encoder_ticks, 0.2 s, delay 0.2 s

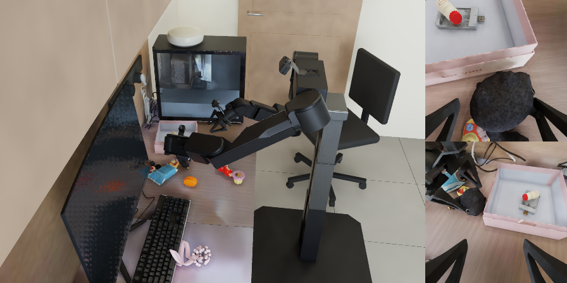R joints -2 14 15 -119 -15 -2 61, 407 -141 126, 77 27 -57, 32 -95 0, 69. L joints 61 -9 -71 39 34 -62 -19, 526 -25 46, -4 -65 -76, -100 7 -1, 88. Camera 169 1561 1217, 11 -82 -56, -99 -13 0
2030,2208,2215,695,1881,2020,2743,69,2745,1941,1242,2494,2430,1343,1835,88

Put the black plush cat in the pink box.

2030,2208,2215,695,1881,2020,2743,70,2741,1948,1242,2492,2427,1344,1836,33
